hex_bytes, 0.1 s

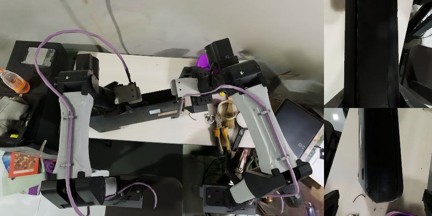R 78 607 264, -56 82 13, -17 -27 95, 90. L -108 643 237, 52 84 11, 19 1 -98, 42. Camera 1003, 1 94 33, 100 -1 0

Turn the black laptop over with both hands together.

8008008007FF7F07FC0007F180380F7F57F67F9FFF
